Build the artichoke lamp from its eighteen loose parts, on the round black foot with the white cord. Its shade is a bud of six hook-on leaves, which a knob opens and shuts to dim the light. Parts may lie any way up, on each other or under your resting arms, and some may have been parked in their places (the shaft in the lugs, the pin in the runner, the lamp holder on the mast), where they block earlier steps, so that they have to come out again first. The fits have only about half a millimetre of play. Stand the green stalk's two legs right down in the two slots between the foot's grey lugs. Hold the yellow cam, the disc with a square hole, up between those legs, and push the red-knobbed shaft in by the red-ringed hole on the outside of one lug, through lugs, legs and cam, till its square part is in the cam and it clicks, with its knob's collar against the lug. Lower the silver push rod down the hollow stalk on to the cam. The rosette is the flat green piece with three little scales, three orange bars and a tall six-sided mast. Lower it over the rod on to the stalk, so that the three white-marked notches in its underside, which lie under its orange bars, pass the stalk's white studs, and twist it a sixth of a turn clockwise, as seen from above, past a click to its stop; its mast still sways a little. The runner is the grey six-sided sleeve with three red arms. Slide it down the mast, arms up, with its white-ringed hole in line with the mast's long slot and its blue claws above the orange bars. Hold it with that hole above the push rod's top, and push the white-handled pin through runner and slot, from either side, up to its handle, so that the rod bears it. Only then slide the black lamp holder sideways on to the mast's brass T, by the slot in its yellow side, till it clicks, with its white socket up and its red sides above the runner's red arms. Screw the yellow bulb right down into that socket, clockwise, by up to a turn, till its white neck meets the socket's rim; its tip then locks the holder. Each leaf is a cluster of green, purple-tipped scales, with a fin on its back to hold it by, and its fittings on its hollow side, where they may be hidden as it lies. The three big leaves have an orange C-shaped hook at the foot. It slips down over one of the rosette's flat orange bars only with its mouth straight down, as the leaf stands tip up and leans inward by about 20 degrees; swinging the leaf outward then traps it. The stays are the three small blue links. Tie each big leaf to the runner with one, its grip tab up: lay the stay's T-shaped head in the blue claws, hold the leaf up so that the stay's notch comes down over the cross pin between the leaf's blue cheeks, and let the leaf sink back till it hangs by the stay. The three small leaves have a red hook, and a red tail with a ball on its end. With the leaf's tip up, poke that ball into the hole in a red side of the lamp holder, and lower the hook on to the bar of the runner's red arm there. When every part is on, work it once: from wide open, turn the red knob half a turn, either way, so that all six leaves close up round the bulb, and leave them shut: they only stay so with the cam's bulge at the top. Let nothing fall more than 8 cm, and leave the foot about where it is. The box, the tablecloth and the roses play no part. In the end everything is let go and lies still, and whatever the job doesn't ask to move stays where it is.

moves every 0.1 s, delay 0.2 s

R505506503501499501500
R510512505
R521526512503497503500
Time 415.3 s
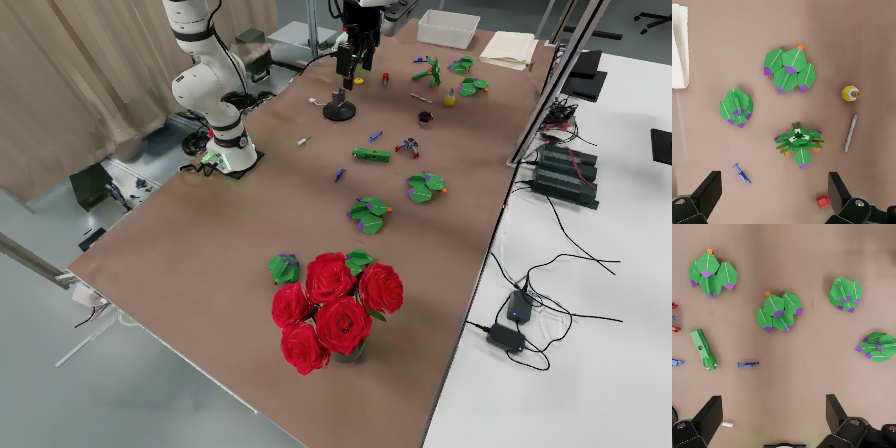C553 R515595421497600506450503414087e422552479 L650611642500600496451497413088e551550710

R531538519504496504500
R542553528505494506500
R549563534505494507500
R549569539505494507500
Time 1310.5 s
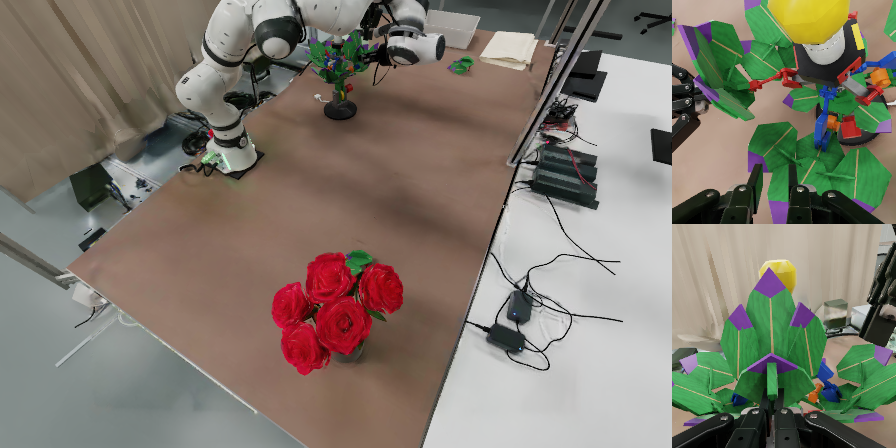C553 R524643560436536568574503567008e462579479 L534641587489586451451539578024e513550730

R496492506 L498499500
R497496505 L498499500
R497497504
R498498504
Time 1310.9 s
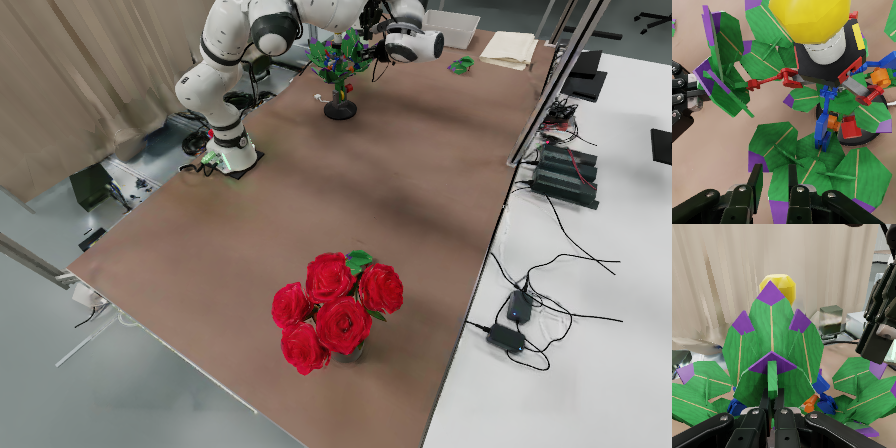C553 R524641561437536569574501567008e461577479 L534641587489586451451539578024e513550730

R498498503
R498498503
R498497503
R498497502
R498498502
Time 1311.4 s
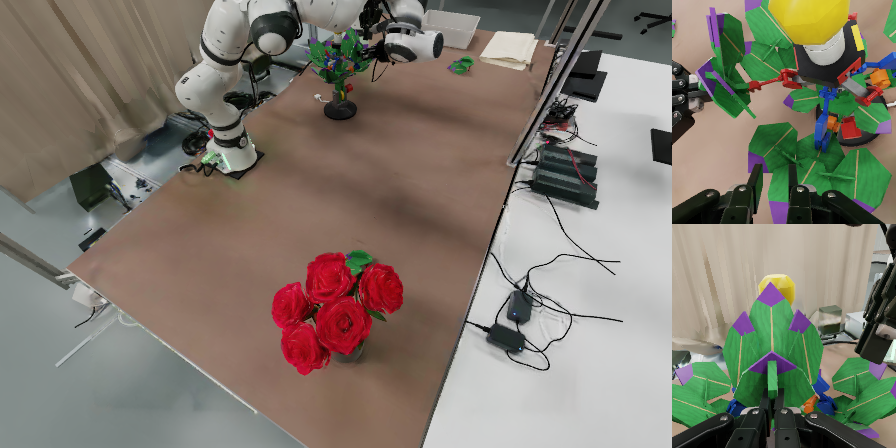C553 R524641561437535570574501567008e461577479 L534641587489586451451538578024e514550730

hold
R501500498
R502500497
R503500496
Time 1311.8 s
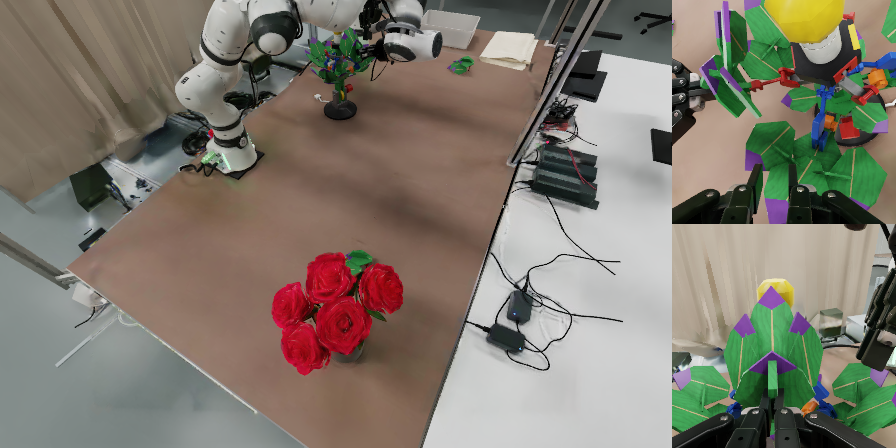C553 R523641563437534569574500567008e461577479 L534641588489586451451538578024e513550730

R503499496
R503499496
R503499497
R503499497
R503499497
R503499496
R503500496
R503500497
R503500497
R503499497
R503499497
R503499497
R503499498
R503499498
R502500498
R502499498
R502500498
R502500498
R502499498
R502499498
R502500498
R502500498
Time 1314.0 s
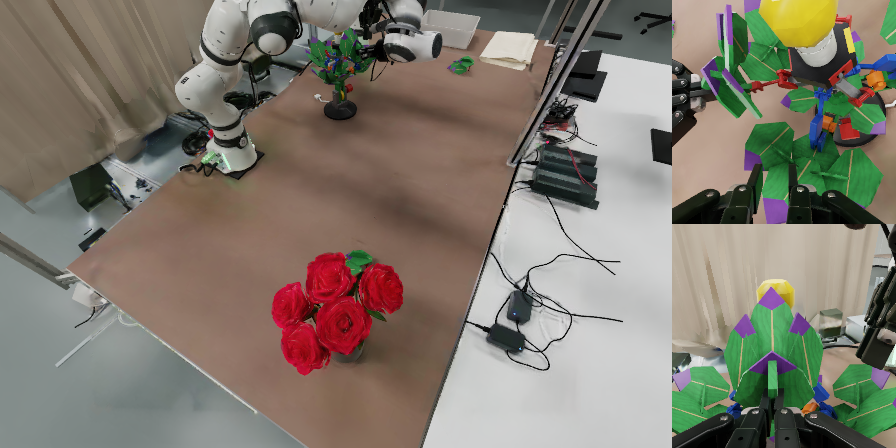C553 R523641562437534570574500567007e461577479 L534641587488586451451538578024e514550730

R502500498
R502500498
R502500499
R502500499
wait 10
R500500499504500504493
R500499498509501508493
R499498498514502513493
R499498498517502516493
R500499499519502517493
R499498500520502518493
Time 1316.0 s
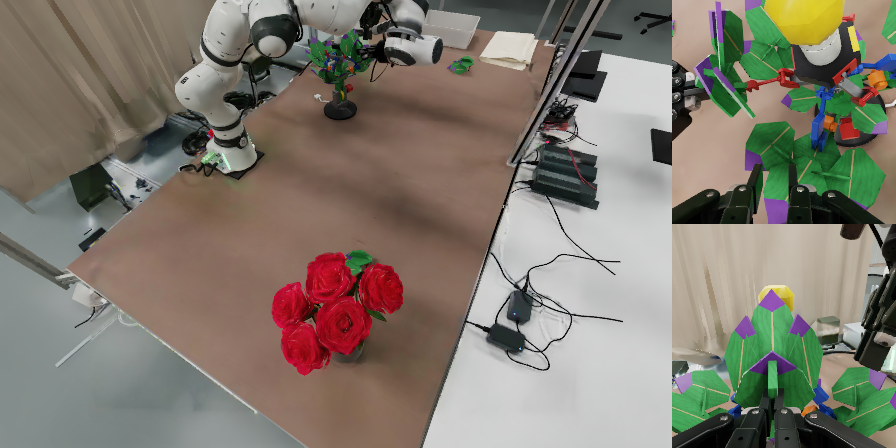C553 R523640561437526573576501565007e462580477 L534641587488586451451538578024e514550730

R498497503516501513493
R496497506511500509493
R495496508507499505493
R494494510504499502493
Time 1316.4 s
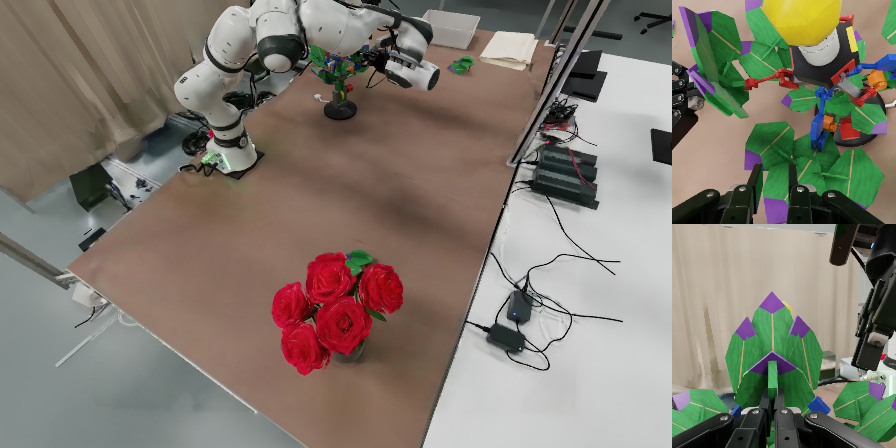C553 R523641560437506577577501563007e466586473 L534641587488586451451538578024e514550730

R494494509503499502493
R495495507503499502493
R496497505502500502493
R497498504502500502493
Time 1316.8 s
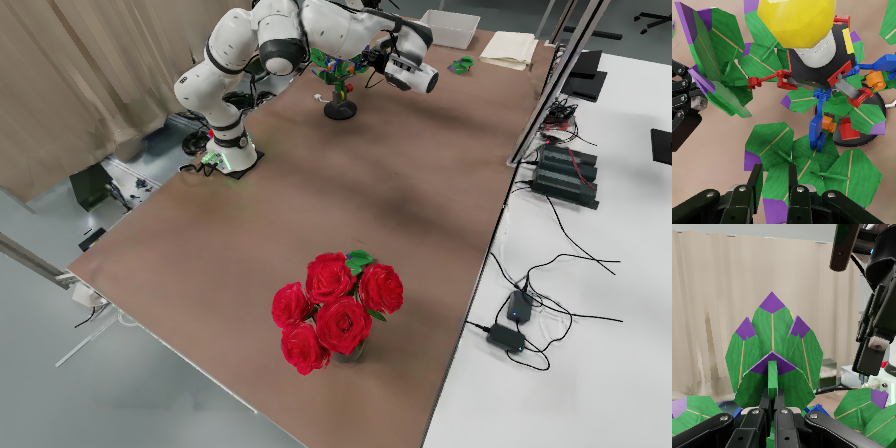C553 R523640561436505577577501564007e466586473 L534641587488586451451538578024e514550730

R497498504502500502493
R497498504502500502493
R497498504502500502493
R497498504502500502493
R496498504
R496499504
R497500502
R498501501
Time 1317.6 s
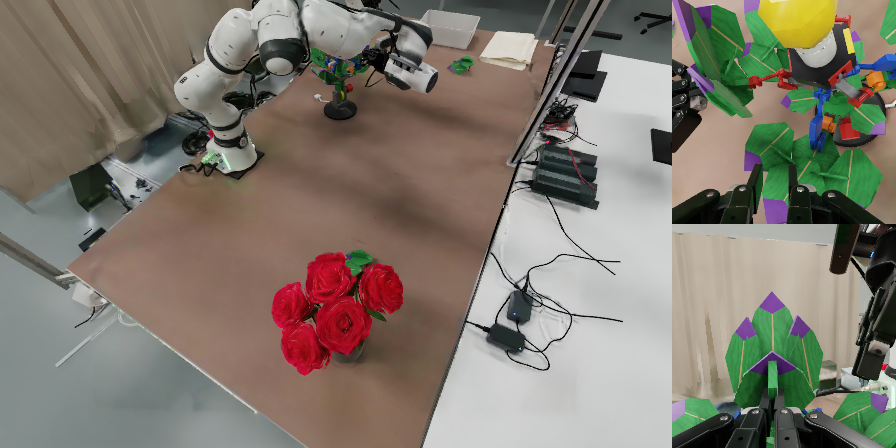C553 R522639562436504577577500564007e466586473 L534641587488586451451538578024e514550730

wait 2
R499500501504500504493
R499500501507499506493
R499500500506499506493
R500501500505499504493
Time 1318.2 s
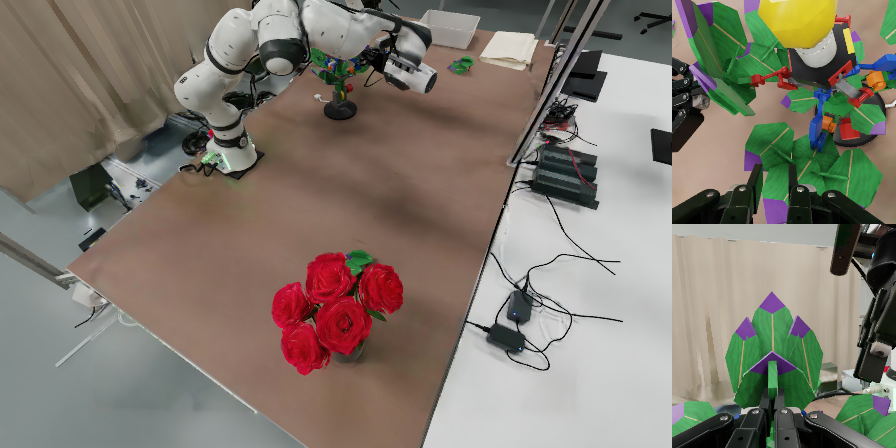C553 R522639563436501577577501564007e466587473 L534641587488586451451538578024e514550730

R502500499503500502493
R503498499
R503497498
R502497499
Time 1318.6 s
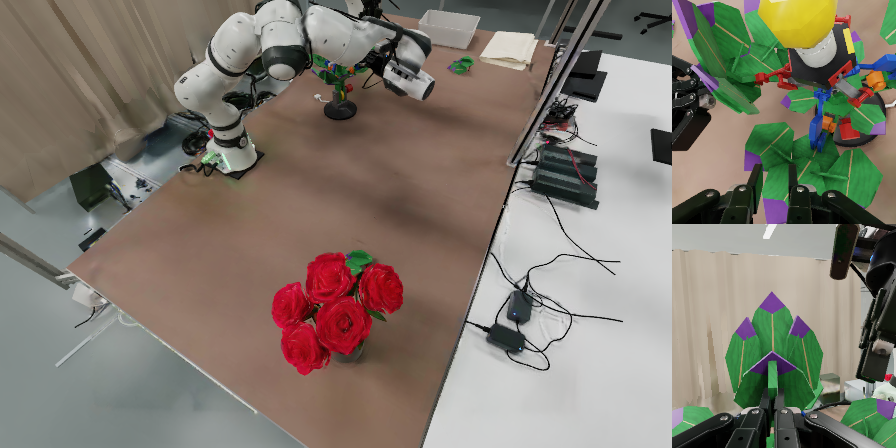C553 R521640563436496577577501564007e468589472 L534641587488586451451538578024e514550730

R502497499
R502498499
R502498499
R502498499
R502498499
R502499499
hold
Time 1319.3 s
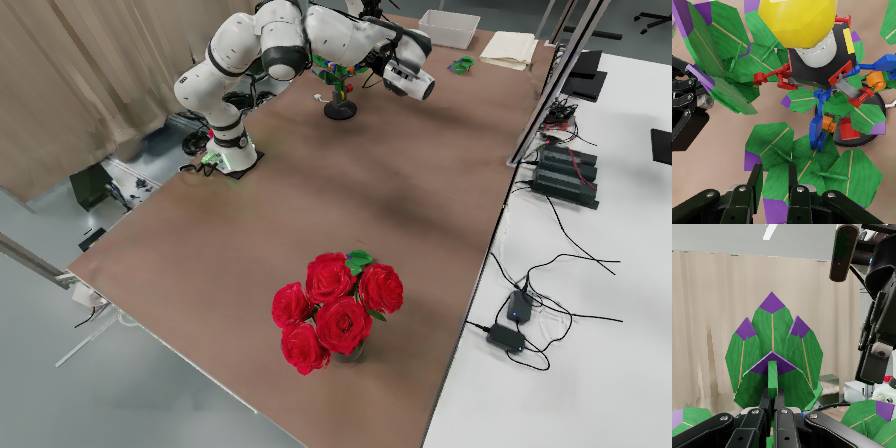C553 R521639563436496577577501564007e468589472 L534641587488586451451538578024e514550730

hold
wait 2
R499501501
R498501502
R497500503
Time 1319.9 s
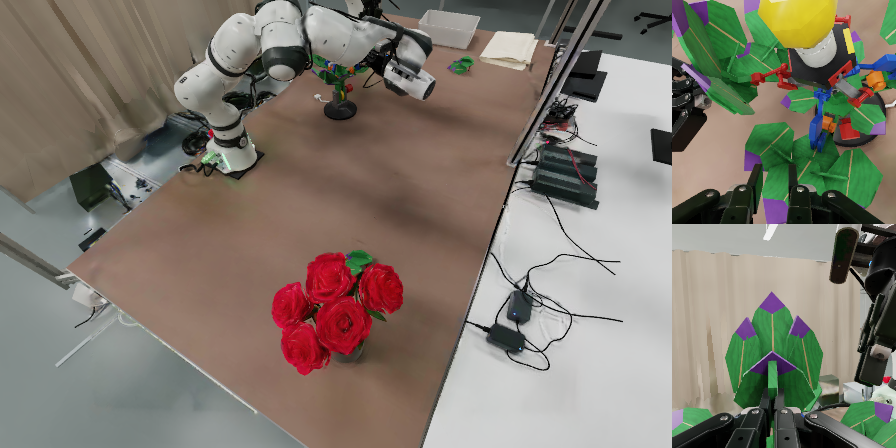C553 R522639563436496577577501564007e468590472 L534641587488586451451538578024e514550730

R497500504
R496500505
R495501505
R495502506
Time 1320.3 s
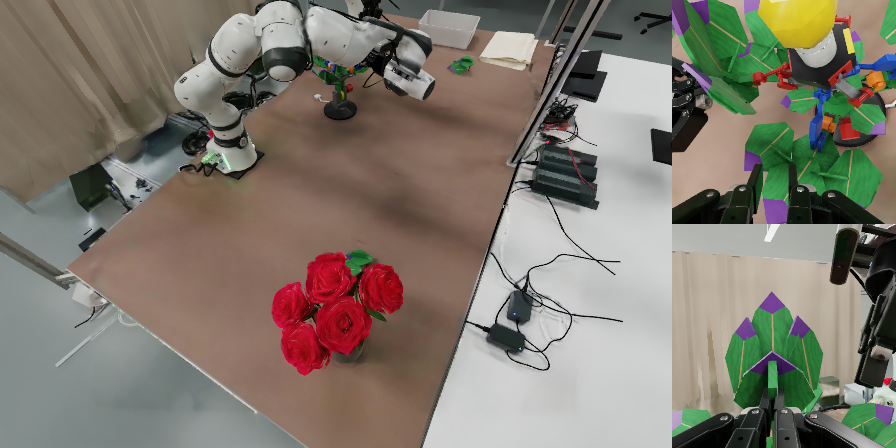C553 R521638563435496576576500565007e468590472 L534641587488586451451538578024e514550730

R494502506
R495503505
R495503505
R496503504
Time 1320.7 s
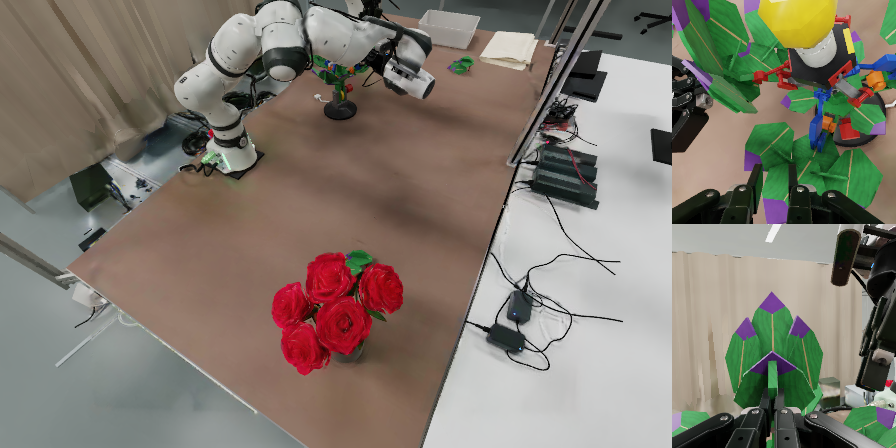C553 R521638564435495576576500565007e468590472 L534641587488586451451538578024e514550730

R496503504
R496503504
R496503504
R496503504
R497503504
R498502503
R499501502
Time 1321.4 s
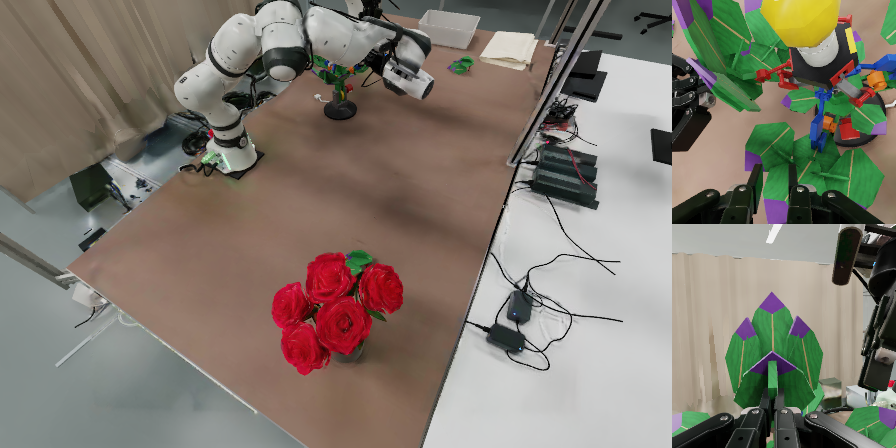C553 R520639564435495576576501565007e468590472 L534641587488586451451538578024e514550730

hold
hold
hold
hold
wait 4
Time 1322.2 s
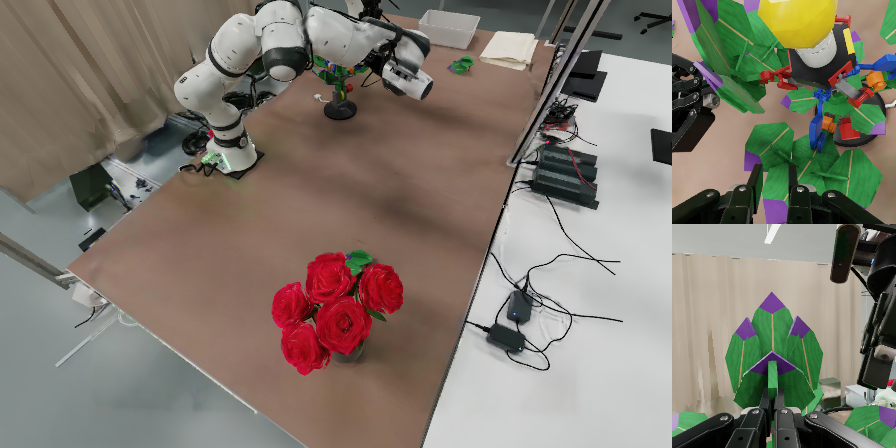C553 R520639565435495576576501565007e468589472 L534641587488586451451538578024e514550730

hold
R499500500
R499501500500499500493
hold
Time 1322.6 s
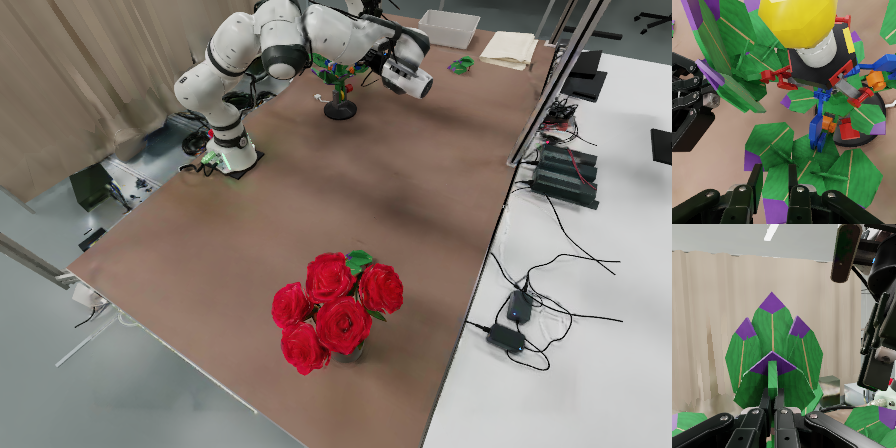C553 R520639565436496576576501565007e467589472 L534641587488586451451538578024e514550730

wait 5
R499501500500500501493
R498501500501501501493
hold
hold
hold
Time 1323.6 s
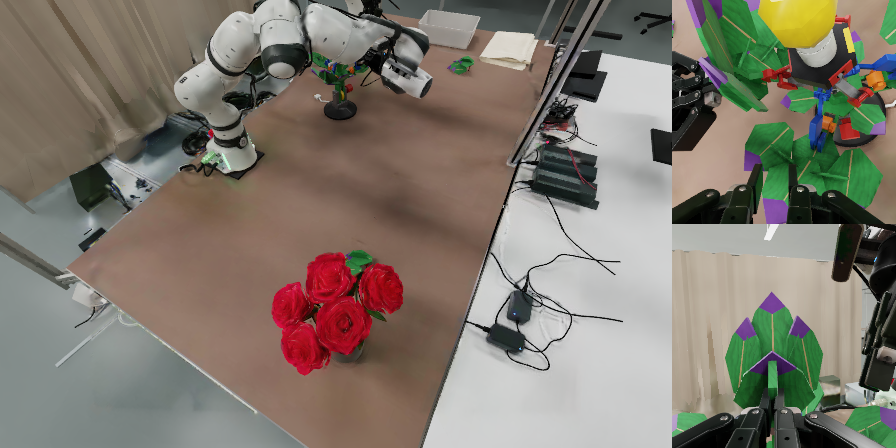C553 R519639566435496576576501565007e467588472 L534641587488586451451538578024e514550730

hold
hold
hold
hold
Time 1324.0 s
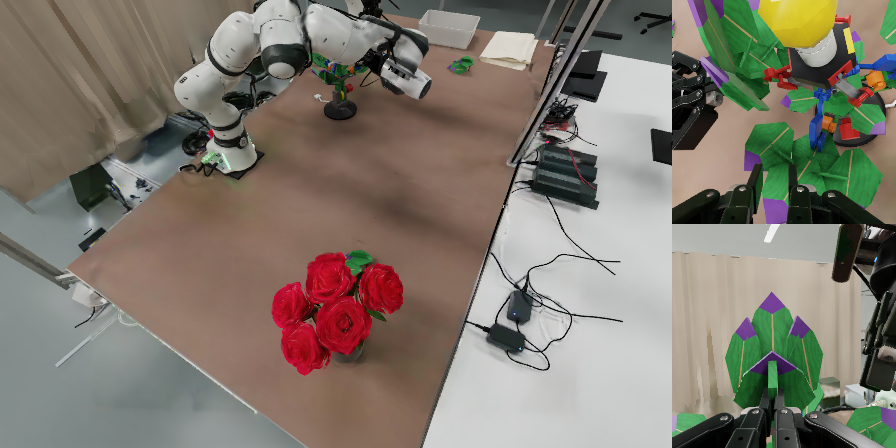C553 R519639565436495577577501564007e467588472 L534641587488586451451538578024e514550730

hold
hold
hold
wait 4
R501502500502500502493
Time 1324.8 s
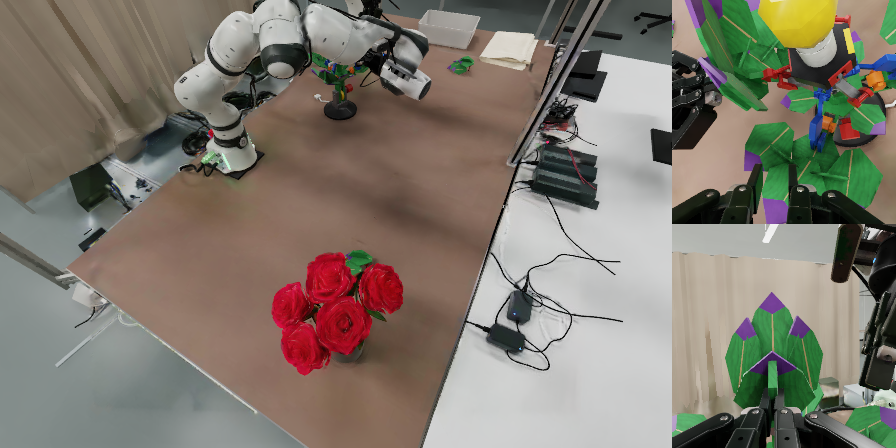C553 R519639565436495577577501564007e467588472 L534641587488586451451538578024e514550730

R501504500505499505493
R501506500508498507493
R502508499510498508493
R503507498509498507493
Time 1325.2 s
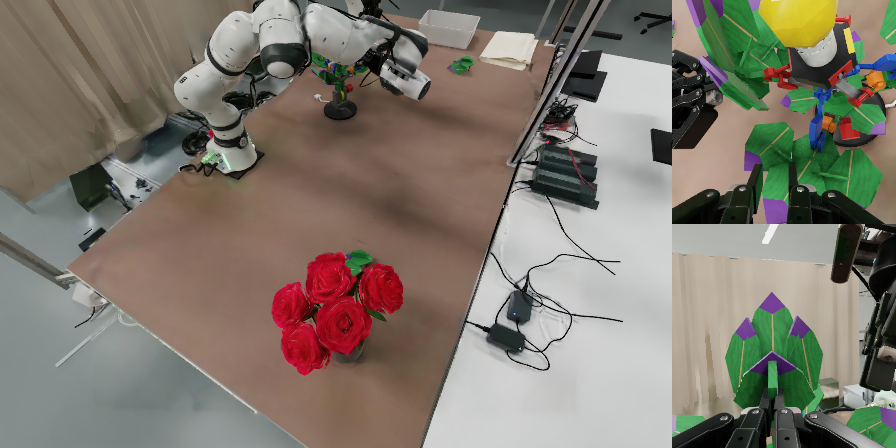C553 R519639566437493577577501564007e467589472 L534641587488586451451538578024e514550730

R504506498508498506493
R504503497506497504493
R504502497504497502493
R505501497503497501493
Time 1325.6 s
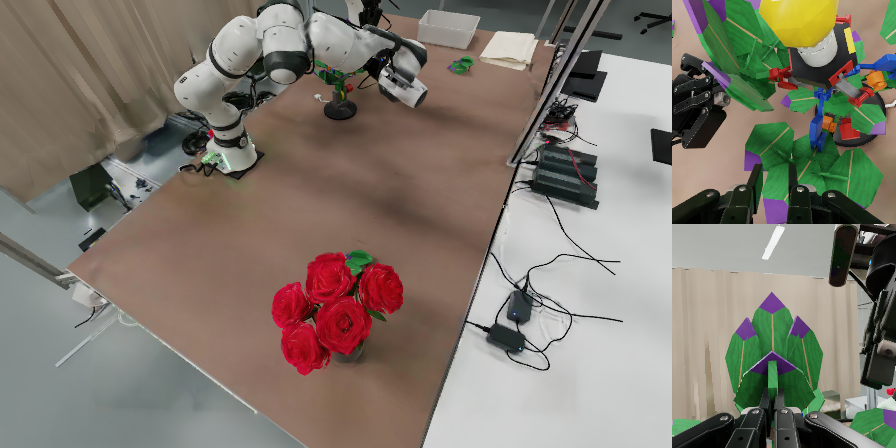C553 R518641566437486577577502564007e469592471 L534641587488586451451538578024e514550730

R505501497503497501493
R504501497503497501493
R504502497503497502493
R504502497503497502493
R504502497503497502493
R504502497503497502493
R504502497503497502493
R504502498502498501493
R504502499
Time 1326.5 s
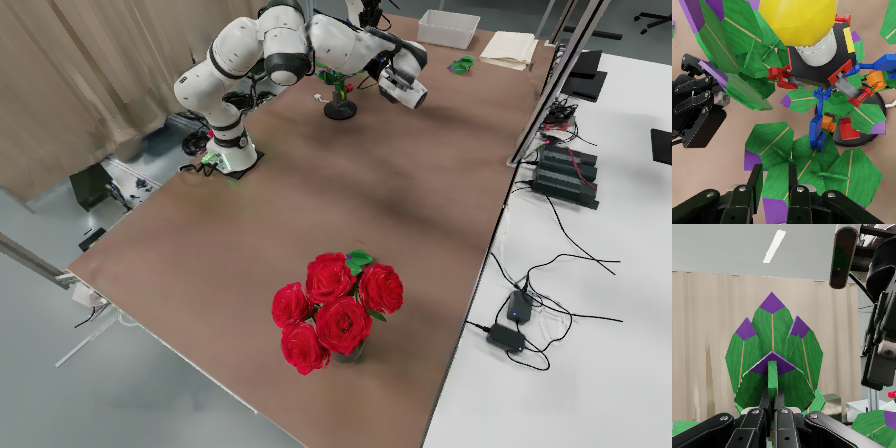C553 R518640566437484576577501564007e469593471 L534641587488586451451538578024e514550730

R503502499
R502501499
hold
hold
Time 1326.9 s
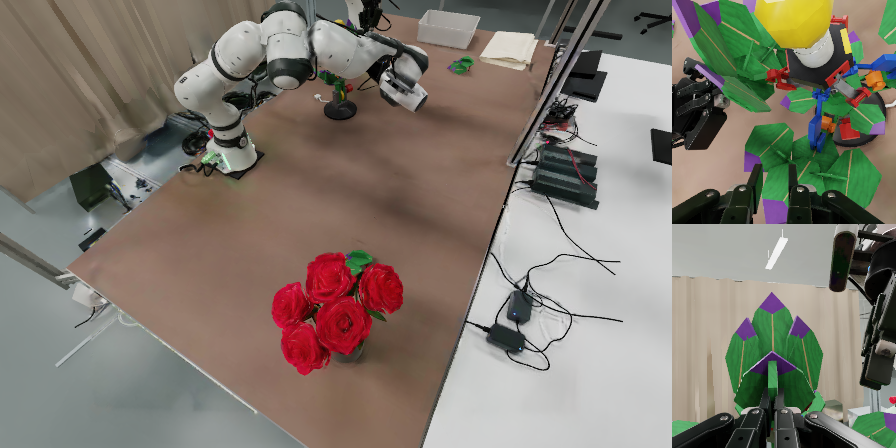C553 R519641565437482575577501564007e470595471 L534641587488586451451538578024e514550730

hold
hold
hold
hold
